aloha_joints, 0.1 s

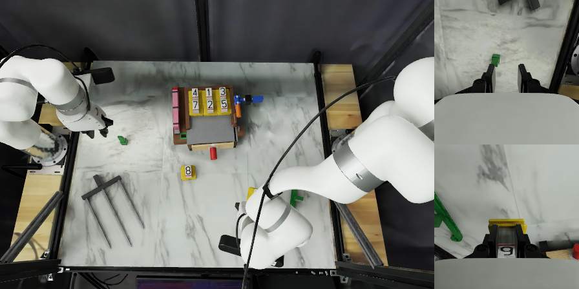R joints 39 15 -61 -17 70 -30, -191 -181 99, 48 -11 -87, 22 98 0, 20. L joints 5 -51 -17 -3 69 -90, 6 303 174, -1 0 -100, -11 99 0, 31. Camera -317 -66 991, 33 1 -94, 1 -100 0
[0.093, -0.886, -0.303, -0.049, 1.208, -1.567, 0.35, 0.681, 0.257, -1.060, -0.300, 1.222, -0.526, 0.22]

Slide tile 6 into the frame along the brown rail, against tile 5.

[0.093, -0.886, -0.303, -0.049, 1.208, -1.567, 0.37, 0.561, 0.170, -0.975, -0.386, 1.174, -0.671, 0.00]
